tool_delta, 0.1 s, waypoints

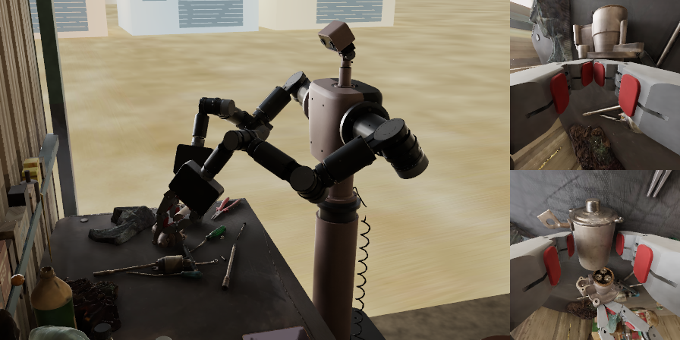R -251 828 1764, -15 91 -37, 94 1 -35, 79. L -294 778 1569, -56 80 24, 73 60 -32, 11. Base. Camera 856, 0 34 94, 100 0 0

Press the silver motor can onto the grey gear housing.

R500500500500501501494 L503501502500500499499 B500500499
